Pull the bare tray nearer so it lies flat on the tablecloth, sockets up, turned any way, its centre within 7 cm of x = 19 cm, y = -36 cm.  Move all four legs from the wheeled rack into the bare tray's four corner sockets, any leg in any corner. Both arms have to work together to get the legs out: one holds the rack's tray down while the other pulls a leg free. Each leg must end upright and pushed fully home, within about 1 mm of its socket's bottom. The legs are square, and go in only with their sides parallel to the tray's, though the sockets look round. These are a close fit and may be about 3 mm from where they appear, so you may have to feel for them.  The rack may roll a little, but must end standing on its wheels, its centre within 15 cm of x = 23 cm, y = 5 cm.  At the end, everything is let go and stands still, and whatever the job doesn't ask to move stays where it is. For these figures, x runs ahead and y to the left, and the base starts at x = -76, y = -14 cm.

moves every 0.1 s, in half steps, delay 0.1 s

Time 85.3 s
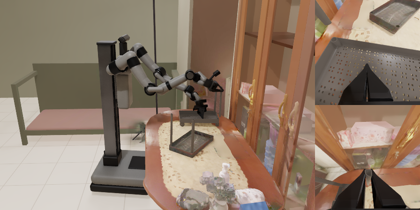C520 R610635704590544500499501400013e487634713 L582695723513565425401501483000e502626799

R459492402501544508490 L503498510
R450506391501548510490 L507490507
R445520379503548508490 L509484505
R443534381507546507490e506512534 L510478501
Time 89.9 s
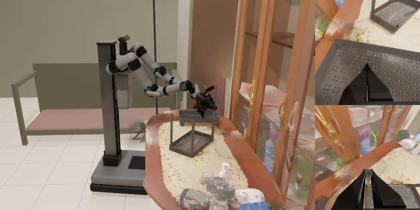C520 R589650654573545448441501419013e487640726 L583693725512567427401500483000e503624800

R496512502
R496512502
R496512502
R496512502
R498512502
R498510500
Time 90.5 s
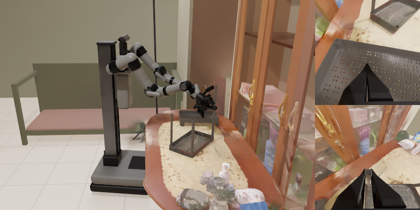C520 R589650654572544447441500419013e487641727 L583693725513567427401500483000e503624800

R498510500
R498508500
R498508500
R498508500
R498508500
R498508500
R500508500
R500506500
R500506500
R500506502
R500506502
R500506500
R500506500
R500506502
R500506502
R500496500
R500486500
R500478502
R500470500
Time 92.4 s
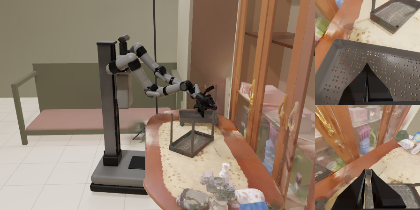C520 R589650655572545447441500419013e487640727 L583693725513567427401500483000e503624800

R503472492508500499490
R506472485516500498490
R508476483522500498490
R513472487520498498490e525452489
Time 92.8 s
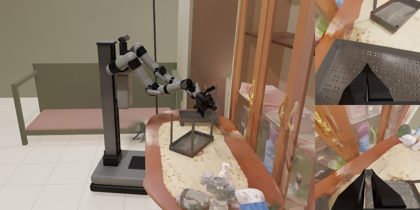C520 R588650652569553451439506421013e490636725 L583693725513567427401500483000e503624800

R513470493512498497490
R514470497506498495490
R513474493501498494490
R511478489501498494490
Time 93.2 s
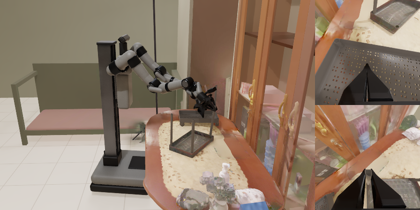C520 R589650651568557455439510421013e492631724 L583693725513567427401500483000e503624800

R511474491499498492490
R508476495499498492490
R508474497499498492490
R508474495499500494490
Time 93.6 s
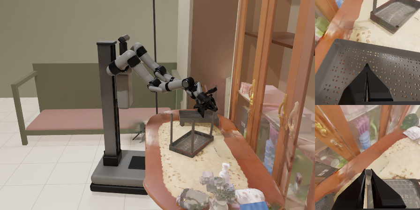C520 R589651651569558456440511421013e492630723 L583693725513567427401500483000e503624800

R508474495497500492490
R508474497497500492490
R506476497497498494490
R506480499
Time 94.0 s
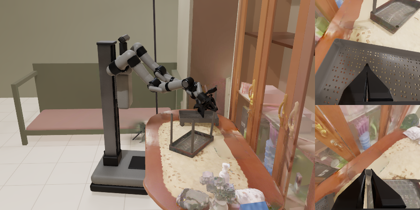C520 R590650650569557456440512421013e492630723 L583693725513567427401500483000e503624800

R504486498
R502494498
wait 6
R500506500
R502512500
R502514500
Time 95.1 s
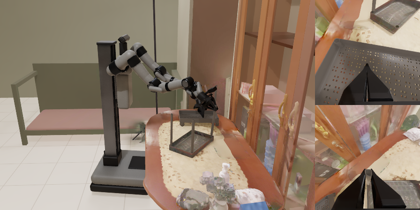C520 R590649650570556456441512420013e492630722 L583693725513567427401500483000e503624800

R500518500502498502490
R498516500
R498512500
R500508502
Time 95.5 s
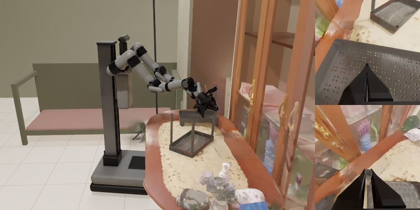C520 R590649649571556457441513420013e492630722 L583693725513567427401500483000e503624800

R500508502
R498510502
R498510502
R500506500
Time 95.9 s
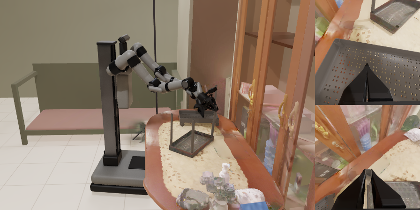C520 R590650650571556457441513420013e492630722 L583693725513567427401500483000e503624800

R500506502
R498506502
R498502500
hold
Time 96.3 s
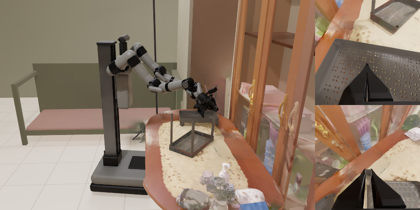C520 R590650650571556457441513420013e492630722 L583693725513567427401500483000e503624800

R497502494
R497502490
R497502488
R497504486
R497506490
R498508496
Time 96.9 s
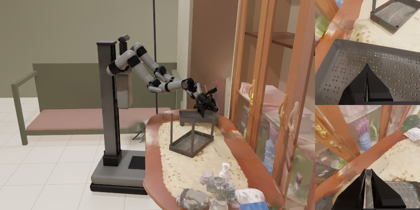C520 R590651648571556457441512420013e492630721 L583693725513567427401500483000e503624800

R498508498
R498506498
R500506500
R500504498
R498506498
R500506500
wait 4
R501502506
R501502510
R501498512
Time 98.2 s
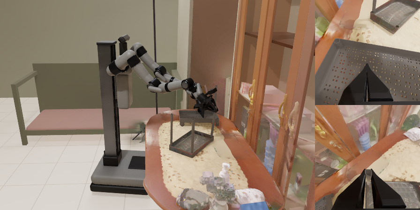C520 R590651648571556457442513420013e492630721 L583693725513567427401500483000e503624800

R501502514
R497506510
R493508507
R492508503
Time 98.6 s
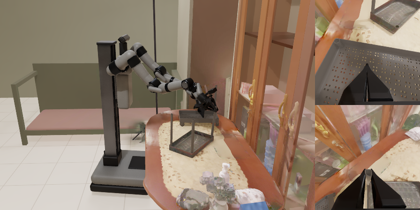C520 R590651650571556458442514420013e492631722 L583693725513567427401500483000e503624800

R494508501
R496508502
R496506502
R496508502
R496506502
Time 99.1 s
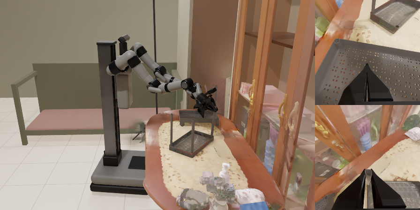C520 R589651650571555457442513420013e491631722 L583693725513567427401500483000e503624800

R498506500
R498506500
R498504500
R498504500
R498506500
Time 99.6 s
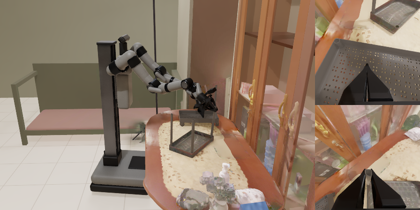C520 R589651650571556457442513420013e491632722 L583693725513567427401500483000e503624800

R498504498
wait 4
R500504496
R499504494
R501504494
R501504492
R501504490
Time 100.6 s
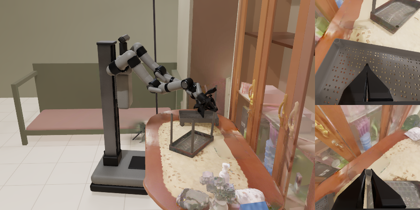C520 R589651650571556457442513420013e491631722 L583693725513567427401500483000e503624800

R499504490
R499504492
R499504492
R499504492
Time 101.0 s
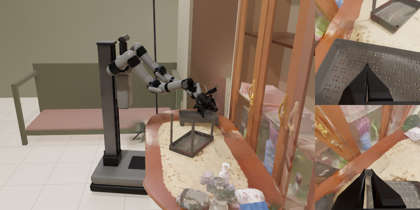C520 R590651649571556457442512420013e491631722 L583693725513567427402500483000e503624800

R499504494
R499504494
R500506496
R500506498
R500504498
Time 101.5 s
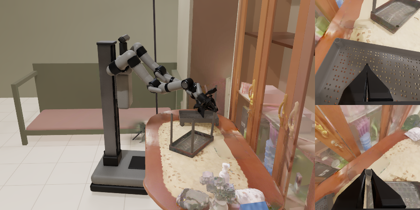C520 R590651649571556458442513420013e492631721 L583693725513567427402500483000e502624800

R500506498
R500504500
R498504500
R498504500
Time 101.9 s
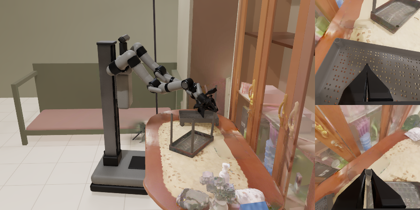C520 R590651649571556458442513420013e492631721 L583693725513567427402500483000e502624800

hold
R500502496
R501502494
R501504492
R501504492
R499504494
R500504496
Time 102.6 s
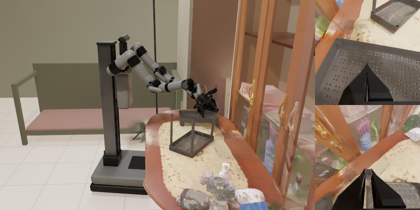C520 R590651648572556458442513419013e492630721 L583693725513567427402500483000e502624800

hold
hold
hold
hold
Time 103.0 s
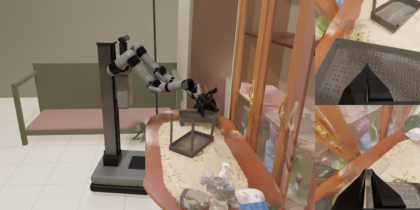C520 R590651648572556458442513419013e492630720 L583693725513567427402500483000e502624800

R500502502
R502502504
R505502506
R505502510
R503504508
R503502506
R503502506
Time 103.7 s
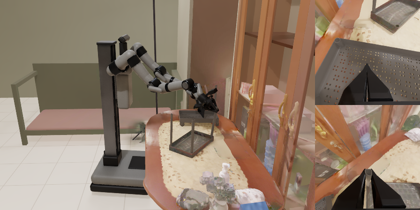C520 R591651648571556457442513420013e492629720 L583693725513567427402500483000e502624800

R503502506
R502502504
R502502504
R502502504
R502502504
R502502504
R502502504
R502502504
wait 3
R499502510494500499490
R496502517490500497490
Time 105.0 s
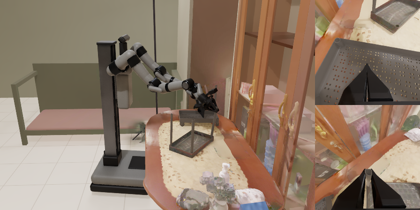C520 R591651648571555457442512420013e492630721 L583693725513567427402500483000e502624800

R492504521485502495490
R492504519487502495490
R492508519488500497490
R493506515490500497490
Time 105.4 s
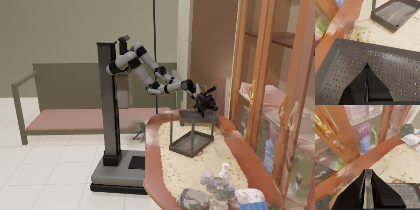C520 R590650652572549451441506419013e490636726 L583693725513567427402500483000e502624800

R493508511492500497490
R493504509492500497490
R495490509489500495490
R495490509489502495490
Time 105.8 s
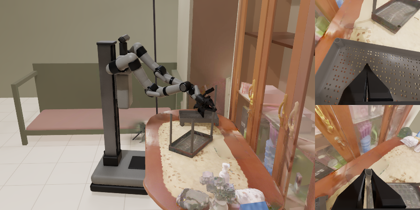C520 R589653655573546449442502419013e487641728 L583693725513567427402500483000e502624800

R496490502494502497490
R498490496
R500488496
R499488494
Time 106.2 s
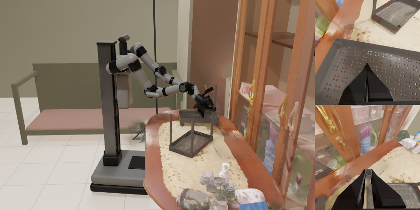C520 R589652657573544448442500419013e486643730 L583693725513567427402500483000e502624800

R499488494
R500492496
R500494498
R500496500
R502496500
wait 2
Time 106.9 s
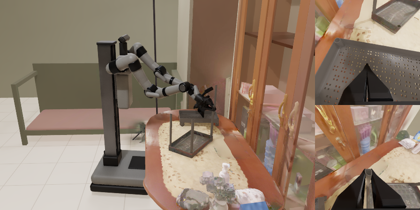C520 R588652657573544447442500419013e486643730 L583693725513567427402500483000e502624800

R500506500
R500512500
R500514502
R500518502
R500522502
R498526502
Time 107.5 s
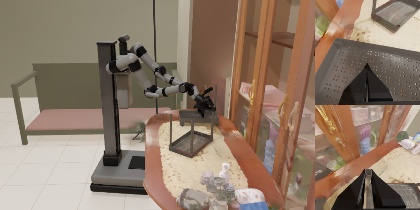C520 R589652656573542447441500419013e486644730 L583693725513567427402500483000e502624800

R498524502
R498524502
R498522504
R496524504
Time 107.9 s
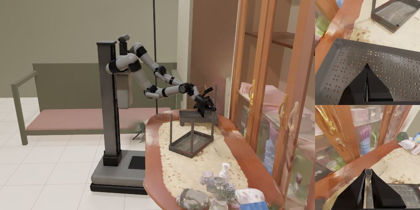C520 R589653656574542447442500419013e486644730 L583693725513567427402500483000e502624800

R496522502
R496522502
R498520502
R498516502
R498510502
R498510502
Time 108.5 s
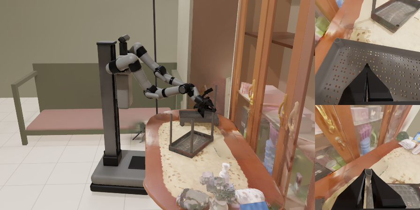C520 R589654656574542447441500419013e485644730 L583693725513567427402500483000e502624800

R498510502
R498510502
R498510502
R498508500
R498508500
R500508502
R500508502
R500508500
R500508500
R500508500
R500508500
R498508500502500500529
R500508500500500500529
R500504500500500500524
R506470495495500494505
R508460495495500492500
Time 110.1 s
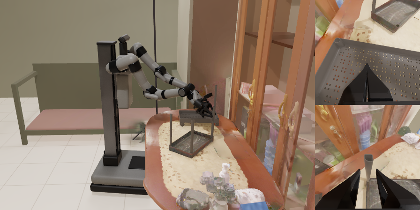C520 R587662657572547448441500419040e484645730 L583693725513567427402500483000e502624800

R508468497495500494500
R504488498
R496484502 L495500507
R491470507 L489496513
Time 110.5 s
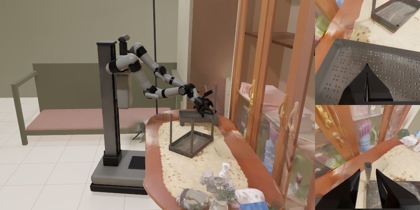C520 R587657657573544447441500419040e484645731 L582692724512567426401499483000e503624801

R475460533500498500500 L498506518
R462464556500494500500 L508520523
R459484593502484500500 L501524512
R455508609502480504500 L494520499
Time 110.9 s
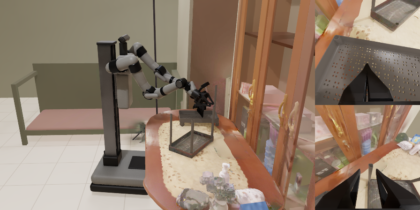C520 R583645664575541448443500418040e482648734 L581694728513568428402499482000e503625804

R468514622502476504500 L492516497
R482510622502474502500 L492516501
R499506623502474502500 L493522507
R507506624502474502500 L491526507
